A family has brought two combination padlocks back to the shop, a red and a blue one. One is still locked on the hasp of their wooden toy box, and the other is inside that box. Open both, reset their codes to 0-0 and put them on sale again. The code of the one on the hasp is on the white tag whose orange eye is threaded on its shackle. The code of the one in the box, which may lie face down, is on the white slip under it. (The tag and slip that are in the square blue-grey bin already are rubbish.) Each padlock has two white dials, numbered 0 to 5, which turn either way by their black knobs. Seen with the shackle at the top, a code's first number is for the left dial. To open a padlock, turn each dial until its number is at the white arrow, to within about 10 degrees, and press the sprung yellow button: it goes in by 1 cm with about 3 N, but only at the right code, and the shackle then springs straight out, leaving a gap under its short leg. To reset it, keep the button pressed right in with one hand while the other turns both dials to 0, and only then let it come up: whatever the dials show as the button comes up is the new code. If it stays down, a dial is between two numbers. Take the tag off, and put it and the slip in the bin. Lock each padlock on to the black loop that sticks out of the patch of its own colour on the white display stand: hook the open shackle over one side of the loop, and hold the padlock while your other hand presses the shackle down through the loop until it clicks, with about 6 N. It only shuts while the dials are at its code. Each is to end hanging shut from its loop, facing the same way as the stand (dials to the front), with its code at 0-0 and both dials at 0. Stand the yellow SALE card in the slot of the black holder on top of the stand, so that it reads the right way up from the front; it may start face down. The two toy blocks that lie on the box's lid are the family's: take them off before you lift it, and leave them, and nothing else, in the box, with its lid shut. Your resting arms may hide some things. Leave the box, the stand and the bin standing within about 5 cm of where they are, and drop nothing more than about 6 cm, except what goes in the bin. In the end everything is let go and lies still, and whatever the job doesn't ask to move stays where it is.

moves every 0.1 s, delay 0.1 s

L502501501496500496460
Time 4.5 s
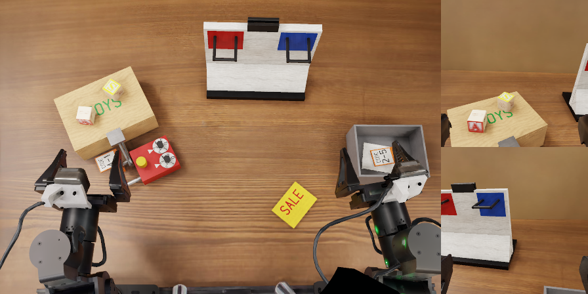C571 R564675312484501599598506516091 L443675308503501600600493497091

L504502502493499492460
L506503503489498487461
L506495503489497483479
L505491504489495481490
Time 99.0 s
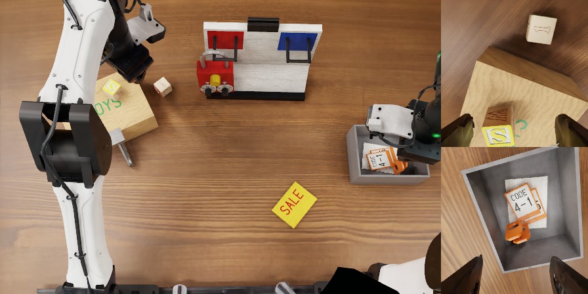C571 R587696317501600501526499596049 L450697359500600501577501436057

L476471486503491500500
L480473487503492500500
L487479489502494499500
L490488490502496499500
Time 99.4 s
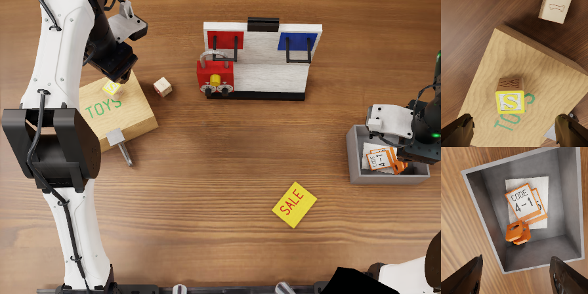C571 R587696317500600500526499596049 L443692356500600502582501442057

L491493491502496500500
L491495491502496500500
L492492493503497500500
L494492494502497500500
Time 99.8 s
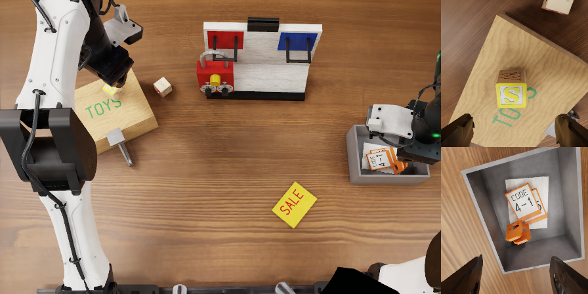C571 R587696317500600500526499596049 L442695355500600501583500444057

L495493495
L496495495501498500500
L496495495
L496493495
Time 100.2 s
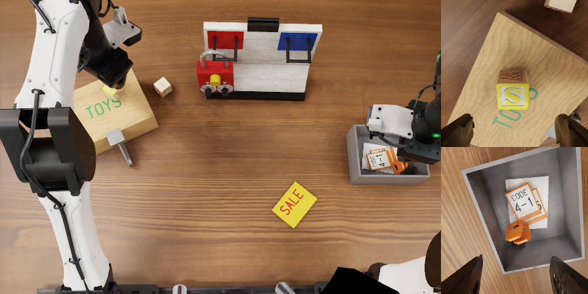C571 R587696317500600500526499596049 L442696355500600501583500444057

L496493495
L496493495
L496493495
L496493495
L497492497
L499491498
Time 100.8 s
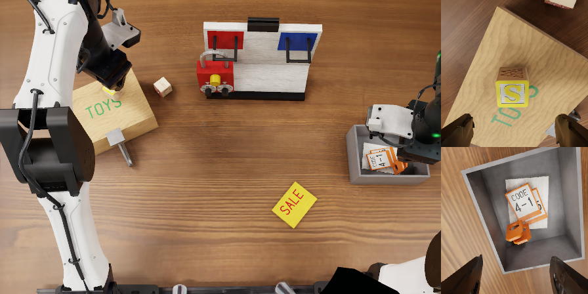C571 R587696317500600500526500596049 L441695354500600500584500445057

L500493499
L500497500
hold
L500502500
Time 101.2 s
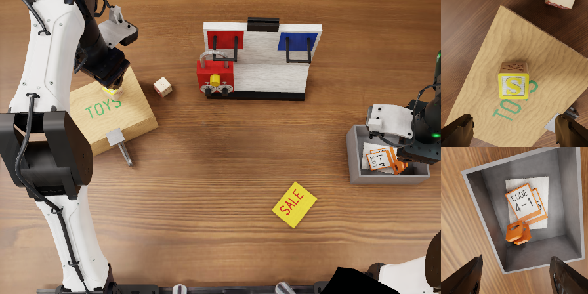C571 R587696317500600500526500596049 L441693354500600502584501446057

L500502500
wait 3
L500507501
L500513501
L500523500
L500528499
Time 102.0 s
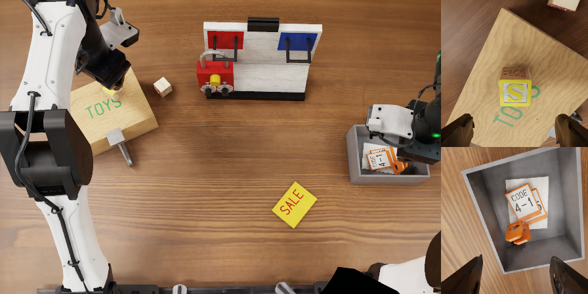C571 R587696317500600500526500596049 L441698355500600503584501446057

L500519498
L500516497498500500500
L499516499
L499519498498500499500
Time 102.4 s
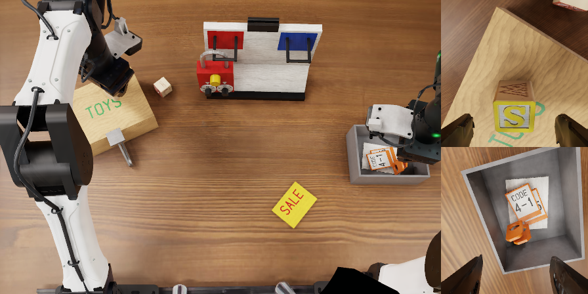C571 R587696317500600500526500596049 L441705355500600502584501446057

L499517498
L500512499
L501513498
L501514498497501500500
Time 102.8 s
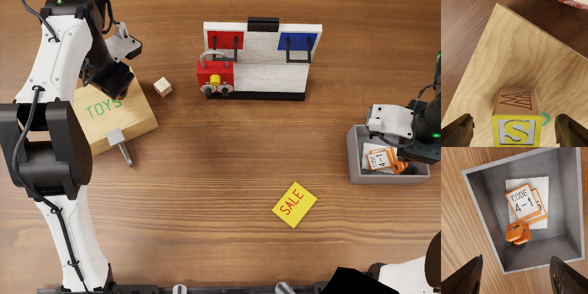C571 R587696317500600500526500596049 L440707354500600502584501446057

L501514498497501500500
L501508499
L501503500499500500500
L501503500
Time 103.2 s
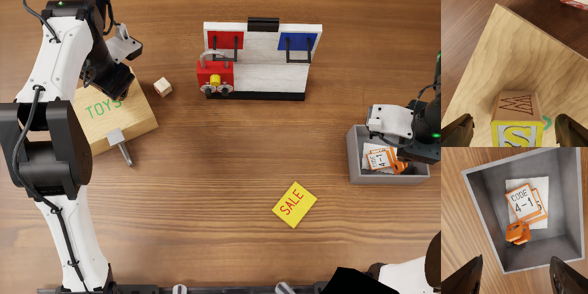C571 R587696317500600500526500596049 L440708355500600502584501446057

L501503499
L501503499
L501503499
L501503499
L501503499
L501503499
L501503499
L501503499
L501503499
L501503500
L501503500
L501503500
L501503500499501500461
L501503500499501500461
L501502500500501500481
L500502501500500500490
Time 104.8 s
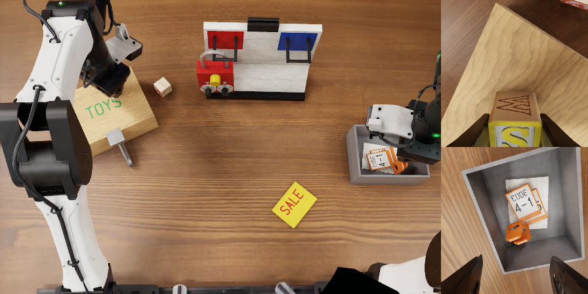C571 R587696317500600500526500596049 L440708354500600502584501446030

L500502500499500500490
L500502500499500500490
L502482503502501500490
L503462505505502500490
L513457498505509500490
L522459493506516500490
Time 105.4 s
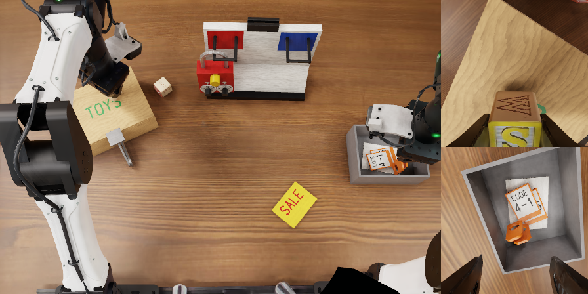C571 R587696317500600500526500596049 L440704353500600500584500446030

L523466491505516500490
L529464489506520500490
L531466484505522500490
L536472480505526500490
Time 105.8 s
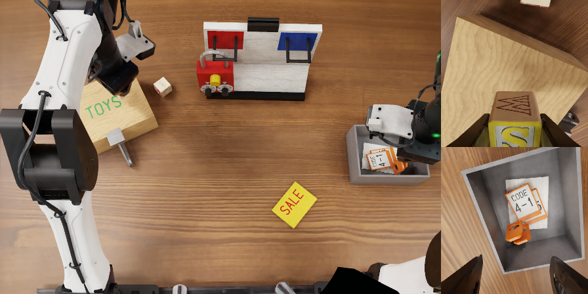C571 R587696317500600500526500596049 L450698349500600499571499429030

L539476479505528500490
L538483478505529500490
L537488480505528499490
L536496481505528499490
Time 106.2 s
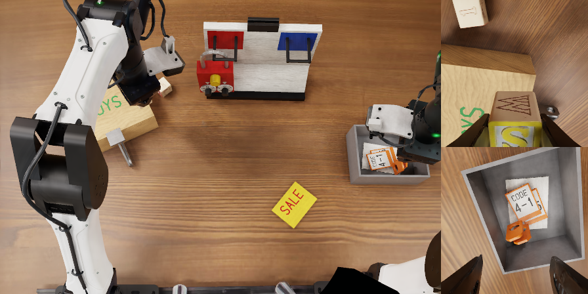C571 R587696317500600500526500596049 L461698343500600499551499414030

L535502482505527499490
L525498486504520499490
L518504489503516499490
L515512493504513499490
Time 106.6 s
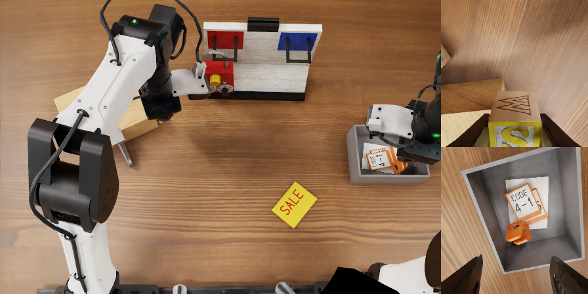C571 R587696317500600500526500596049 L470703339500600499532499405030

L513512492503511499490
L510516492502508499490
L506520497502505499490
L503522496501504499490
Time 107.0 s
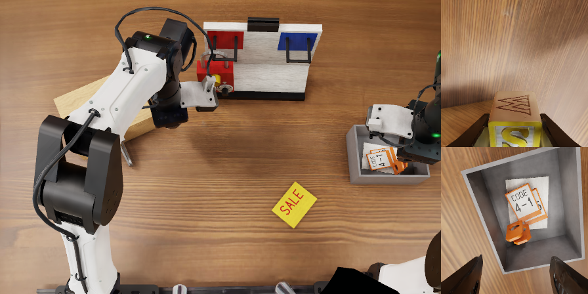C571 R587696317500600500526500596049 L473712338501600501525501403030

L503522496500503500490
L502521495499503500490
L502517496
L503513496
